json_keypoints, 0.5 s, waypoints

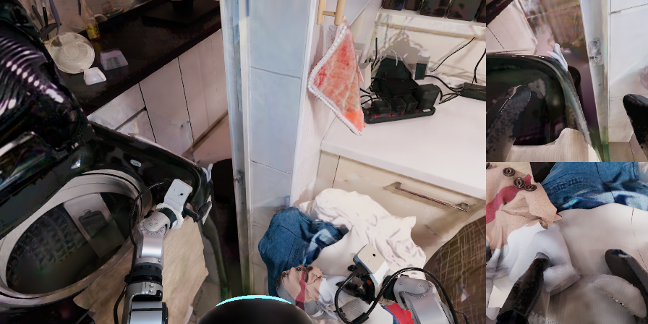R 317 -196 6, 53 56 -63, 71 -71 -4, 43. L 501 167 80, 86 -39 -33, -47 -85 -22, 76. Camera -33 9 700, 73 3 -68, 1 -100 -4
{"right": {"points": [253.2, -264.1, 81.4, 294.8, -174.0, 6.9, 339.4, -218.7, 4.6]}, "left": {"points": [398.2, 214.0, 119.3, 478.7, 125.9, 69.7, 524.1, 207.6, 90.7]}}

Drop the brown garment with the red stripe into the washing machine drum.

{"right": {"points": [259.5, -264.3, 206.5, 320.1, -190.0, 133.6, 333.9, -204.5, 133.1]}, "left": {"points": [306.4, 152.8, 161.8, 382.2, 58.8, 115.7, 427.5, 112.1, 181.1]}}
